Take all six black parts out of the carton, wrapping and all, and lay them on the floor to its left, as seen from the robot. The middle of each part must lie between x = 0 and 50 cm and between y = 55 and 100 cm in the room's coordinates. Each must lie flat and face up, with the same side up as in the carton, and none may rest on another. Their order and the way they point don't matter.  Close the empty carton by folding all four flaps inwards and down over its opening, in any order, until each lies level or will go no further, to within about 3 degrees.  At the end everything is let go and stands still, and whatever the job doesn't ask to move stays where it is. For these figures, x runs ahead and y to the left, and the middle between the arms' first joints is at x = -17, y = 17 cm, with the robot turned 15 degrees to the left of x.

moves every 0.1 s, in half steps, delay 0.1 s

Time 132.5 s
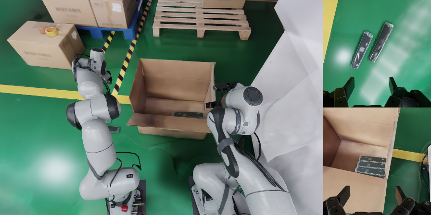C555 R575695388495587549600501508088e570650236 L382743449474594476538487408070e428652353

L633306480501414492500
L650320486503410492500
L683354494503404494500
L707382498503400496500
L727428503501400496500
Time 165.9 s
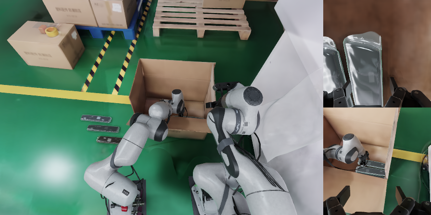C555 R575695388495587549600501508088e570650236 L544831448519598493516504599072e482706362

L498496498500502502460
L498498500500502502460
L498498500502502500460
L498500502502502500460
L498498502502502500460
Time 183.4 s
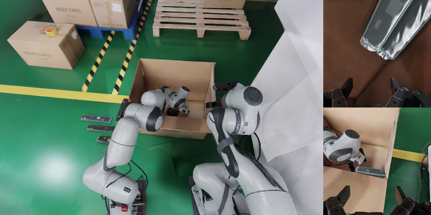C555 R575695388495587549600501508088e570650236 L514808424469592477542492410076e475676361

L488514524507498505500
L488514524507498505500
L488514524507498505500
L492512521508496503500
L497510518506498503500
L500506512
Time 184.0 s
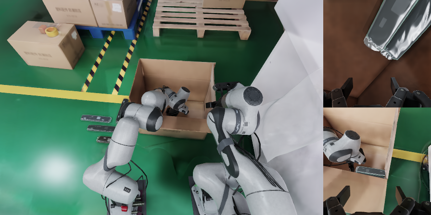C555 R575695388495587549600501508088e570650236 L513809426467592479543495410076e475677361

L501502508
L501500504
hold
hold
L501498496
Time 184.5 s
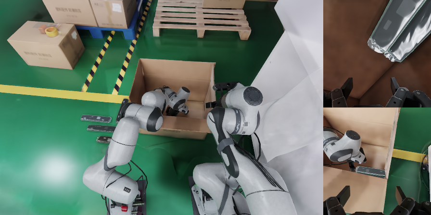C555 R575695388495587549600501508088e570650236 L513810427467593481543497410076e475679361

L501498496
L501498496
L501498496
L501498496
L501498496
L499498496
L499498496
L499498496
L499498496
L496498497
L496498497
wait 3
L502534498494498497500
L504570499489498494500
L508602499489498494500
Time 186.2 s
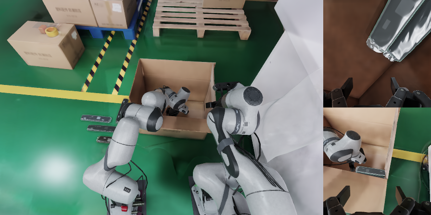C555 R575695388495587549600501508088e570650236 L512811427467592480543496410076e475680361

L512624502491498492500
L517612505493498493500
L523592510497500493500
L536558516499500492500
L546532516501500492500
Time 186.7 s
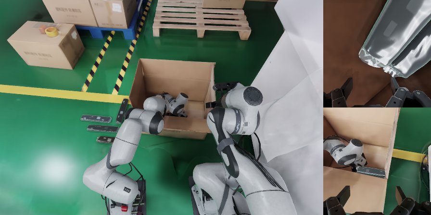C555 R575695388495587549600501508088e570650236 L512828424467591475545492411076e477693364

L546514516501502494500
L543506511
L533504508
L527506509
L521508522497500493500
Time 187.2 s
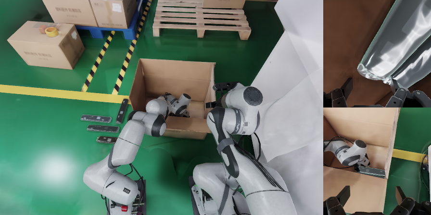C555 R575695388495587549600501508088e570650236 L517830426467592477543493410076e479699363

L518510537497502493500
L523508546498514489500
L528508551500524486500
L543508546501540482500
L554508539503552480500
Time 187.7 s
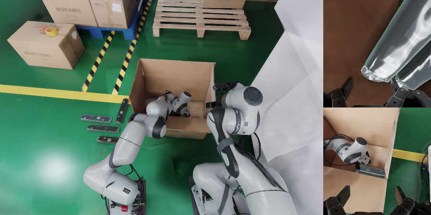C555 R575695388495587549600501508088e570650236 L519830432468593479537492407076e480704363

L572510532506560477500
L581510526506564475500
L585510516504564476500
L584510510504564476500
L574510506501556480500
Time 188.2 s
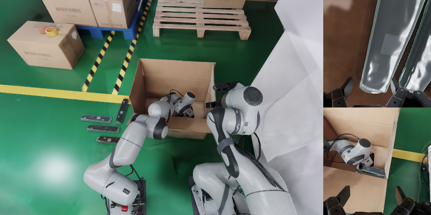C555 R575695388495587549600501508088e570650236 L531829436474596491501490400076e482704362

L564510505501548482500
L546510506500534486500
L535510508502524488500
L523510510502516490500
L514510511503510492500
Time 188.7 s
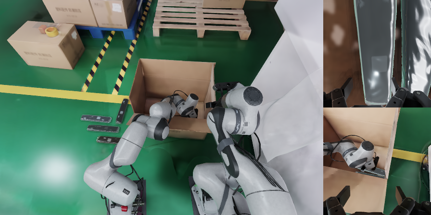C555 R575695388495587549600501508088e570650236 L540829435480598495477490403076e483705361

L512510510503506492500
L511510510503506494500
L511510508503504494500
L509510508503504494500
L507508507503504494500
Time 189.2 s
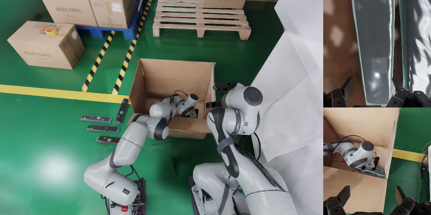C555 R575695388495587549600501508088e570650236 L541830436481598496474491404076e483705361

L503506505
hold
hold
hold
hold
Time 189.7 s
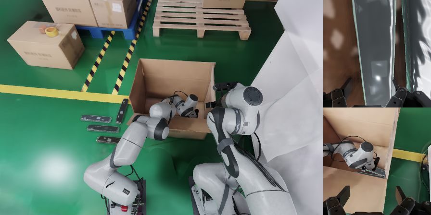C555 R575695388495587549600501508088e570650236 L542831437483598498473493404076e483706361

hold
L500498498
L501496496
L500496498
L500496498
L498496500
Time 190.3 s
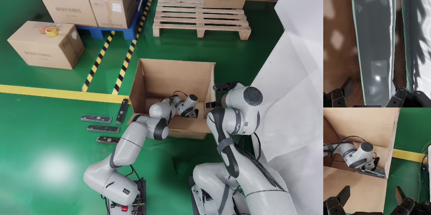C555 R575695388495587549600501508088e570650236 L542831437483599497473493404076e483705361

L498496500
L498496500
L498496500
L498496500
hold
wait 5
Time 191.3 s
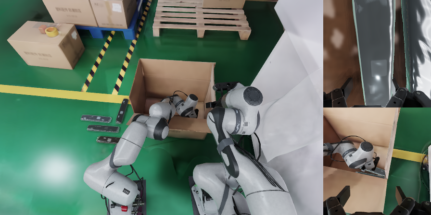C555 R575695388495587549600501508088e570650236 L542831437483599497473493404076e483705361

L500500500500498502460
L500500500500498502460
L500498500500498502460
L500498500500498502460
L500498500500498502460
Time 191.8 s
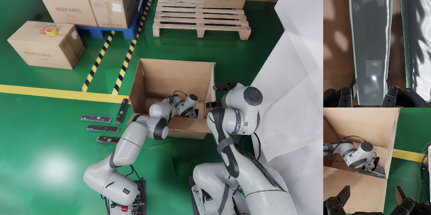C555 R575695388495587549600501508088e570650236 L542831437483599497473493404052e483705361

L500496500500498500460
L498482502500498500460
L497468506500498500460
L492438511
L488412514
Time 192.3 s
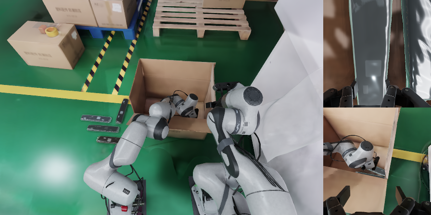C555 R575695388495587549600501508088e570650236 L542829437483598498473493404051e483703361

L473382518498496500490
L460364520496492499490
L452354518496490499490
L449352514494488497490
L448354508495488495490
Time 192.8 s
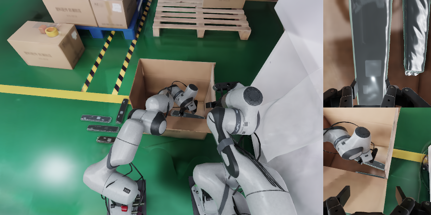C555 R575695388495587549600501508088e570650236 L536807445481598499477494403051e479690362

L451356502493488495490
L450358498493488495490
L452358494495486495490
L457368491495488495490
L462378488495488495490
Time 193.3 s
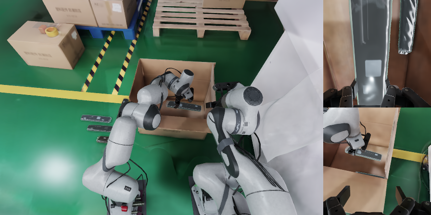C555 R575695388495587549600501508088e570650236 L526780450481598497486494401051e472673360

L472402485495490495490
L480426485495490493490
L490454484495494493490
L496472485495494493490
L502488486497496493490
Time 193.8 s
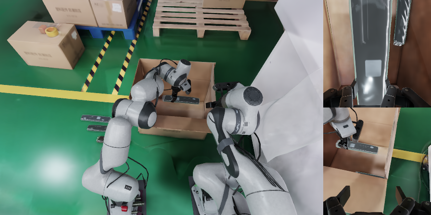C555 R575695388495587549600501508088e570650236 L520762450481598495492494401051e468663357

L506496487497498493490
L510500489497498493490
L510500491497498493490
L512500492497498493490
L511498494497498493490
